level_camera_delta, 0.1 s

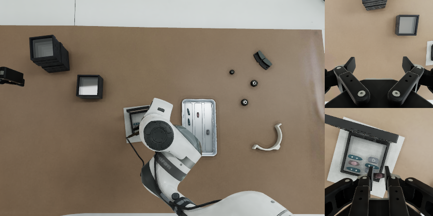R -27 817 68, -10 98 18, 90 1 43, 21. L -414 571 155, 1 100 3, 100 -1 0, 88. Camera 886, 3 99 15, 100 -3 0

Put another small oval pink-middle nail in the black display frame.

R464511511502516500479 L500500500
